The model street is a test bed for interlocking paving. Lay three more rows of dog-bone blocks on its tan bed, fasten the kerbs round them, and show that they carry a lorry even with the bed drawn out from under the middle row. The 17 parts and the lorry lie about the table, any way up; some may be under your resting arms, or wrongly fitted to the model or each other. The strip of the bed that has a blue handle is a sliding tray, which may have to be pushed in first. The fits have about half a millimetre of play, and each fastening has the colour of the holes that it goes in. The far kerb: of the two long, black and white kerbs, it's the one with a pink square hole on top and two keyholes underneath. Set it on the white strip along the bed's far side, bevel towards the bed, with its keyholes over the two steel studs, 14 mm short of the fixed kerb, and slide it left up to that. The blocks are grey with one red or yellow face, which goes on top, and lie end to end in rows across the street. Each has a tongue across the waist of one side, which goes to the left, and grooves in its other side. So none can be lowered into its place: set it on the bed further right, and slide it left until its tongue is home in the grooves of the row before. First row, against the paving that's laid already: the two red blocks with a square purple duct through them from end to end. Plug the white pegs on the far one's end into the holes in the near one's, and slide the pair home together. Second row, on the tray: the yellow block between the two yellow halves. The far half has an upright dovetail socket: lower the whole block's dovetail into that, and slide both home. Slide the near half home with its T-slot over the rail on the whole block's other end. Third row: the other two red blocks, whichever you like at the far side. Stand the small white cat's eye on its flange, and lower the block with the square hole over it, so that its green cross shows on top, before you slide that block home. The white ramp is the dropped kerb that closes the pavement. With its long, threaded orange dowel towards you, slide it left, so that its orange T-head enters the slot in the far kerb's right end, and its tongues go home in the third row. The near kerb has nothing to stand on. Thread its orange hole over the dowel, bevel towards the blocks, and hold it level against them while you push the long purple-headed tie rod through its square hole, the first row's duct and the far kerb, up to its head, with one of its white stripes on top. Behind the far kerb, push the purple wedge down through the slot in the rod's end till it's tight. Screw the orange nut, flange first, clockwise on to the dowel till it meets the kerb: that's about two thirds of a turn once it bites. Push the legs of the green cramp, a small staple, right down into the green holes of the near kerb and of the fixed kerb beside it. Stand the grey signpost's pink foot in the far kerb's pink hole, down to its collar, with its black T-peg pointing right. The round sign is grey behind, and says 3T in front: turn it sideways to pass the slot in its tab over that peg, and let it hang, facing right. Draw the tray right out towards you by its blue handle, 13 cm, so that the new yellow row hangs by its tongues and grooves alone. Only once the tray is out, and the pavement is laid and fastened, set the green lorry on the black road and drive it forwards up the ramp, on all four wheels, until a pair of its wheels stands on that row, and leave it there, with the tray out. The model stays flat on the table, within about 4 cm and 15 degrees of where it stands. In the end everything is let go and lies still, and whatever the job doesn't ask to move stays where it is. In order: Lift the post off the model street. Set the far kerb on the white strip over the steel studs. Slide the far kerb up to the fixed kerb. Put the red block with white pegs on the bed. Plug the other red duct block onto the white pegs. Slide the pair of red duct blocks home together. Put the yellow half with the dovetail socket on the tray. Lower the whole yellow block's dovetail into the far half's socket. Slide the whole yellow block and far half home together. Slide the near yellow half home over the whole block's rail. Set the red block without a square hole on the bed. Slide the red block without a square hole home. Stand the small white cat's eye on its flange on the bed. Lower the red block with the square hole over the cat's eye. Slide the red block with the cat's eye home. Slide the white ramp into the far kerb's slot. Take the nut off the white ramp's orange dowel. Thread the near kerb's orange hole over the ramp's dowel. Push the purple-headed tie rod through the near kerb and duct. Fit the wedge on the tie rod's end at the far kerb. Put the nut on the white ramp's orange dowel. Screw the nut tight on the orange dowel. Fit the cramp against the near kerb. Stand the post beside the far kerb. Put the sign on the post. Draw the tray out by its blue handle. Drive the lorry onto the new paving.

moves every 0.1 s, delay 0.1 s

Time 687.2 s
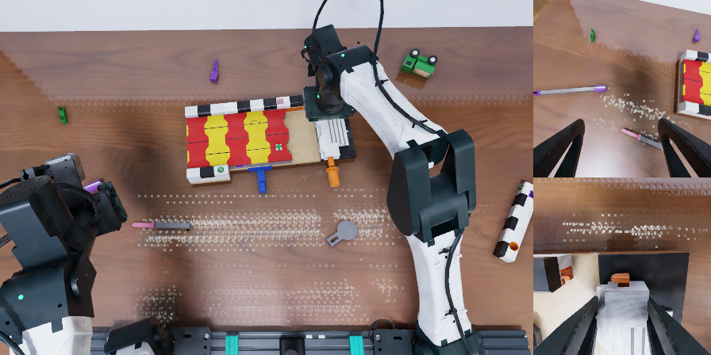C569 R529689359497597524600500509040 L424646300475568569594501533068

R488498499
R488498499
R487498500
R485499499
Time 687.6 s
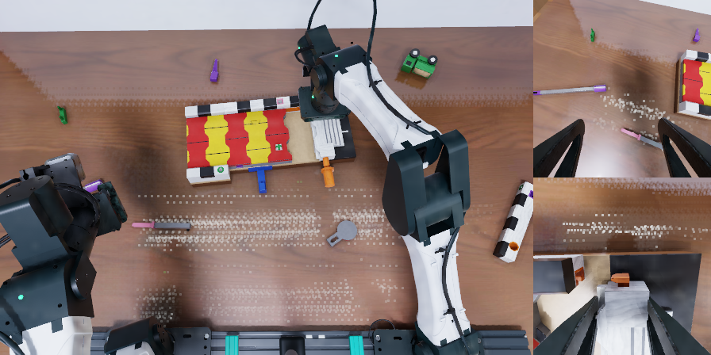C569 R526689359497597524600500509040 L424646300475568569594501533068

R485500499
R488499498
R491499498
R493499498
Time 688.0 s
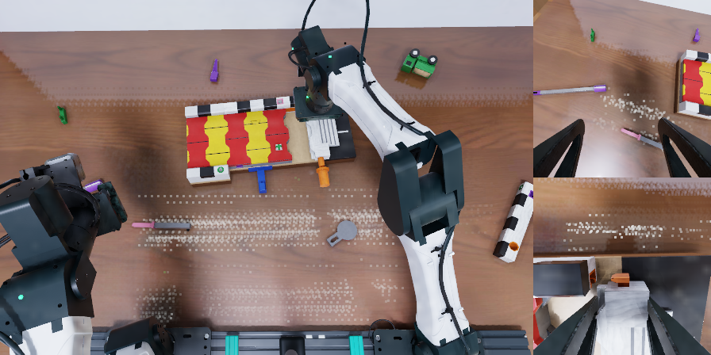C569 R524689359497597524600500509040 L424646300475568569594501533068

R494499499
R494499499
R494499499
R494499498
R494499498
R494499498
R494499498
R494499498
R494499499
R495499499
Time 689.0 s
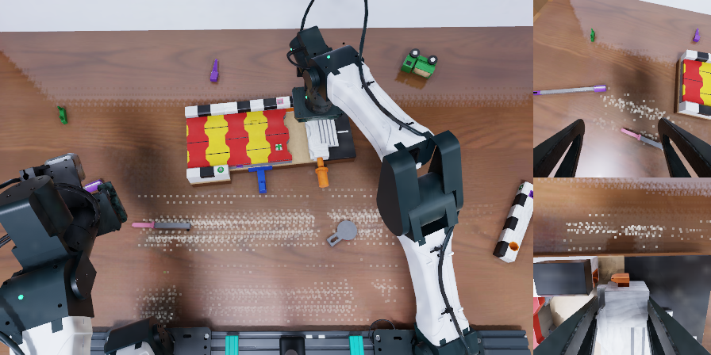C569 R523689359497597524600500510040 L424646300475568569594501533068

R498499500
hold
hold
R498500500500499501509
R497501500499499501500
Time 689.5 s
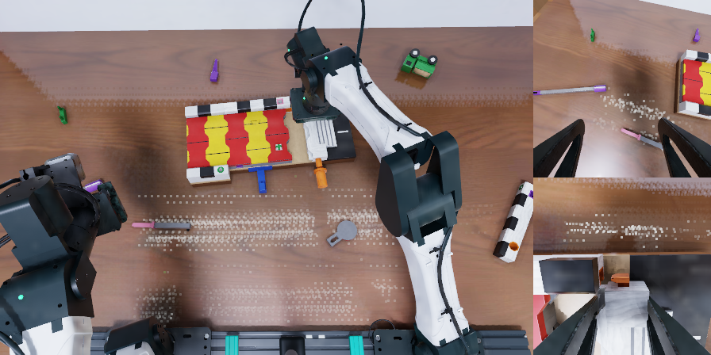C569 R523689359497597524599500510040 L424646300475568569594501533068

R496502500
R495503500498499501500
R495503499
R496503499
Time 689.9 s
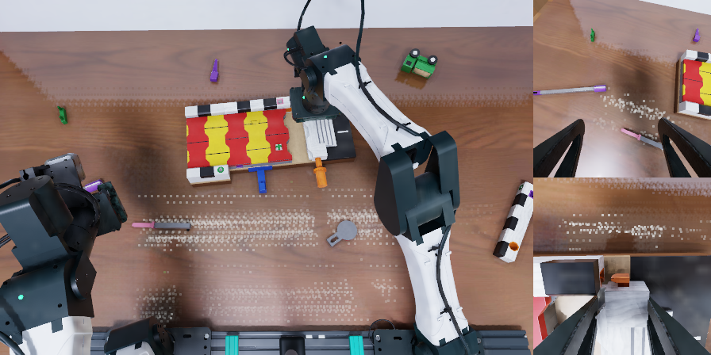C569 R522689359497597524599500510040 L424646300475568569594501533068

R496503498
R496503498
R496503498
R496503498
R496503498
R496503498
R497503498
R497503498
R497503498
R497503498
R497503498
R497503498
R498503498
R498503498
R498503498
R498503498
R498503498
R497503498
R495502498
R494502498
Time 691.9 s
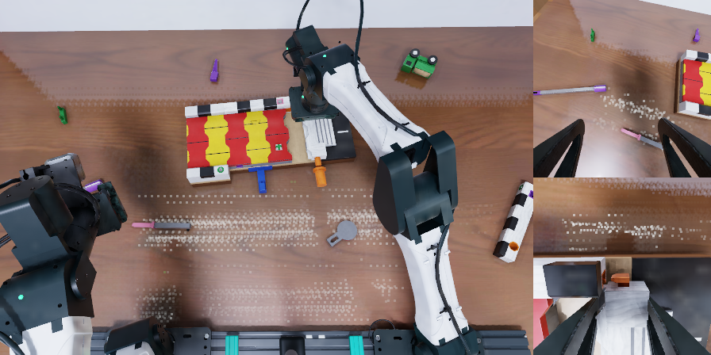C569 R522689359497597524599500510040 L424646300475568569594501533068

R493502497
R492502497500499500500
R491501497
R491501497
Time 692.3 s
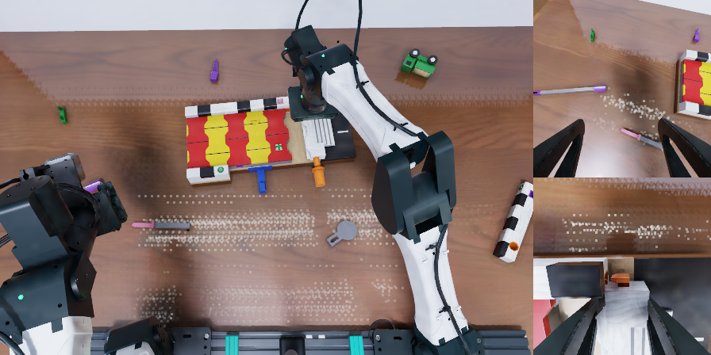C569 R521689359498597524600500510040 L424646300475568569594501533068

R491501497
R491502497
R491501497
R491501497
R491501497
R491502497
R491501497
R491502497
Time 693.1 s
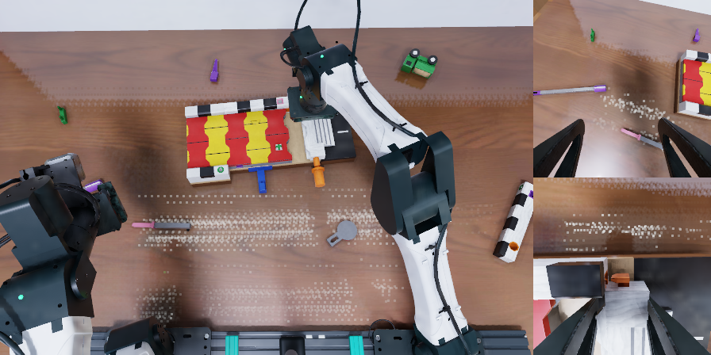C569 R521689359499597524600499510040 L424646300475568569594501533068

R491502497
R491502497
R491502497
R491502497
R494501497
R499501497
R507501500
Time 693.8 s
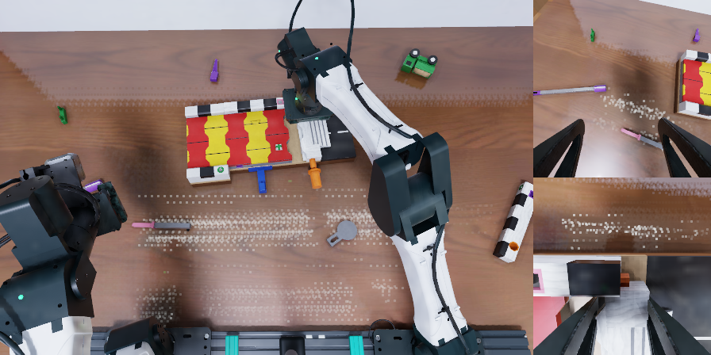C569 R518689358497597524599500512040 L424646300475568569594501533068

R514500500
R516500499
R515500499
R515500499
R515500499
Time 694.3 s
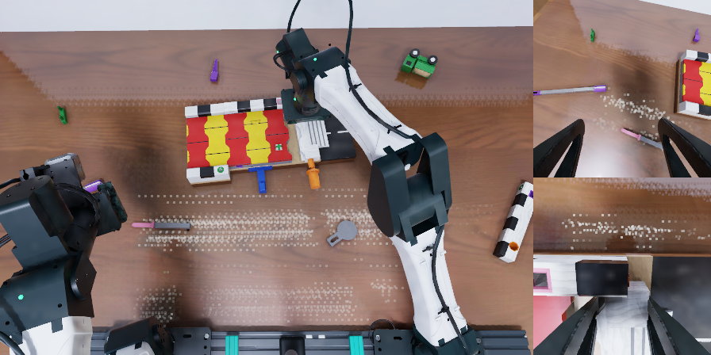C569 R518689358497597524599500512040 L424646300475568569594501533068

R515500499
R515500499
R516500499
R513500498
R513500498
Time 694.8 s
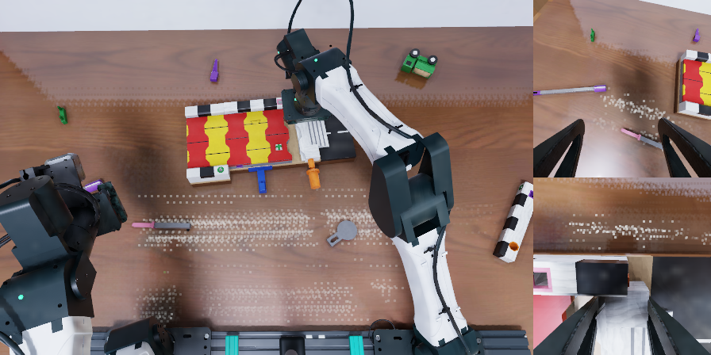C569 R518689358496597525599501512040 L424646300475568569594501533068

R513500498
R512500498
R513500498
R513500498
R513500498
R513500498
R513500498
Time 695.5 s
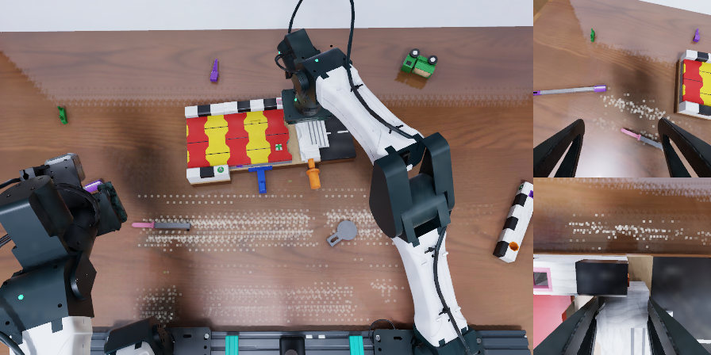C569 R518689358495597525599502513040 L424646300475568569594501533068

R512500499
R511500500
R510500499
R510500499
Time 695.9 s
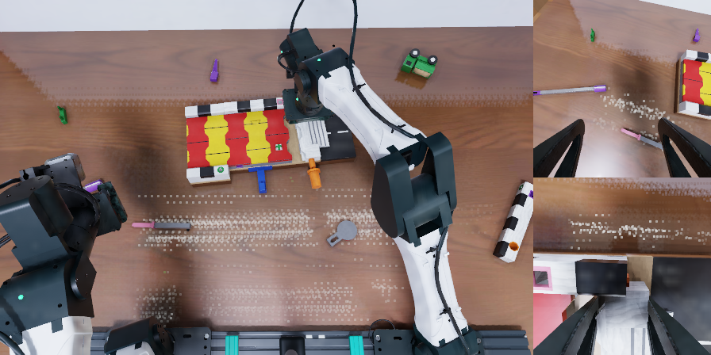C569 R518689358493597525599503513040 L424646300475568569594501533068

R510500499
R510500499
R510500499
R509500499
R509500499
R509500499
R509500499
R509500499
R507500499500502498500
R504500499500502498500
R501501499500503497500
R498501500500503497500
